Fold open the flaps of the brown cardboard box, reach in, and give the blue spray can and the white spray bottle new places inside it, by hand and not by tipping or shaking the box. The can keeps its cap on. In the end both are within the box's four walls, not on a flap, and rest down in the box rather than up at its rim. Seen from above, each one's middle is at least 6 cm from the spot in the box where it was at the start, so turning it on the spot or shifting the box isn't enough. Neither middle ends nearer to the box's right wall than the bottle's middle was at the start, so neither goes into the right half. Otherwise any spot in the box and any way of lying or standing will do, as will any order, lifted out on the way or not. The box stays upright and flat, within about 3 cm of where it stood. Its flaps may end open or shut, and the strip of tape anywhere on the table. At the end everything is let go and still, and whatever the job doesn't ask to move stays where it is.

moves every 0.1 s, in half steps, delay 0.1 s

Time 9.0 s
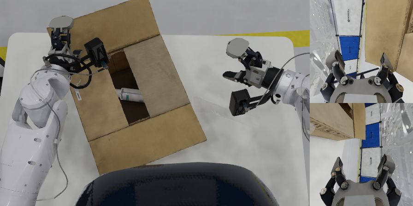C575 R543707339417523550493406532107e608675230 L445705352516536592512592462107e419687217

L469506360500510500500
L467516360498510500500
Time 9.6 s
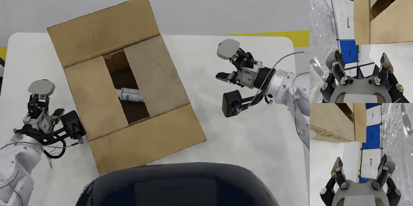C575 R533707337416527546488406532107e605676232 L435708310527535590508592462107e399682178

R359488473503480492500 L467520360496510500500
R357486475503480490500 L465520359496510502500
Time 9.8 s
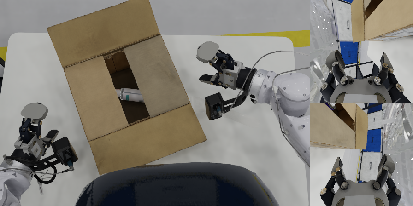C575 R519707334413529541483406530107e601676235 L432710295530535589507592461107e395674165

R363502473503482492500 L465520359496510502500
R370518472504482494500 L463522359496510502500
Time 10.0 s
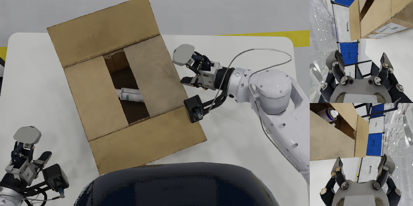C575 R505706332412532535478407528107e595677238 L429711281534535587505592461107e394665154

R380542470503484492500 L464520371496508502500
R384546473503486492500 L465518384496506502500
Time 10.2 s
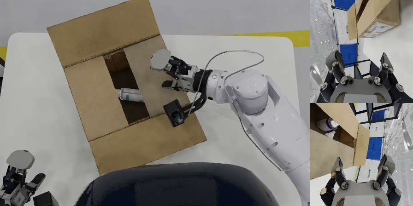C575 R493711329411534531473407525107e588677241 L426713268538536585504591460107e396657145

R409536476500488494500 L474512412
R433526482500490496500 L478510436498502500500
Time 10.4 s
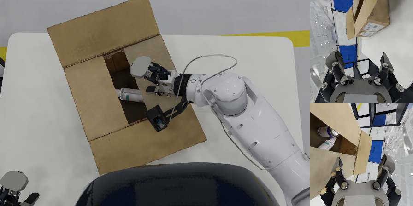C575 R482715326411536526470408524107e582677243 L423715258539537584503591459107e398652139

R468512494 L488504469
R488504497 L491504489
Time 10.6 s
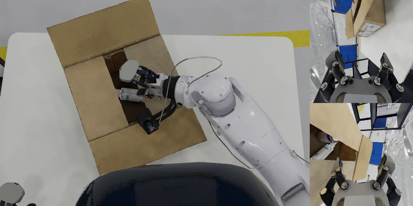C575 R478716325410537525468408523107e579677244 L422715254540537584503591459107e399650136

hold
hold
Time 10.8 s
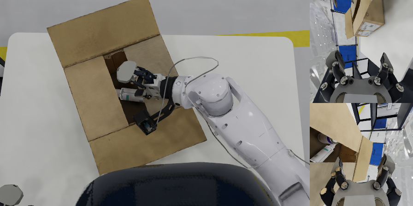C575 R479717325411537525468408523107e578677244 L422715254540537584503591459107e399650136

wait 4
R482518503
R462536504
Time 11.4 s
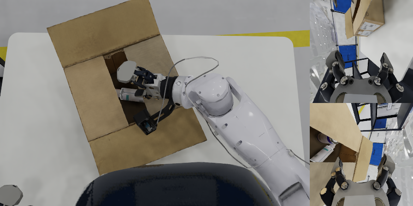C575 R478718326410537525469408522107e576677245 L422715254540537584502591459107e400650136

R450544499
R450540499
